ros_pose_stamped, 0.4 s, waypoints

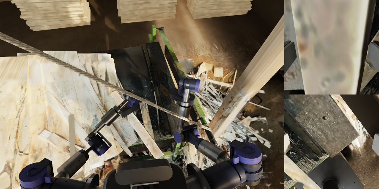R 493 -308 1122, 11 -20 -97, -57 -82 10, 90. L 535 60 943, 0 -1 -100, 48 -88 1, 73. Camera -105 6 2148, 57 -4 -82, -9 -100 -2
right_pose: {position: {x: 0.4927, y: -0.3080, z: 1.1223}, orientation: {x: 0.950, y: -0.292, z: 0.080, w: 0.079}}
right_gripper: {position: 0.0897}
left_pose: {position: {x: 0.5350, y: 0.0597, z: 0.9426}, orientation: {x: 0.968, y: 0.250, z: -0.002, w: 0.004}}
left_gripper: {position: 0.0727}

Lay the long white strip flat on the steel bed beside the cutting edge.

right_pose: {position: {x: 0.4706, y: -0.1586, z: 1.0466}, orientation: {x: 0.996, y: 0.009, z: 0.066, w: 0.057}}
left_pose: {position: {x: 0.5342, y: 0.0576, z: 0.9429}, orientation: {x: 0.967, y: 0.253, z: 0.000, w: -0.001}}
left_gripper: {position: 0.0319}
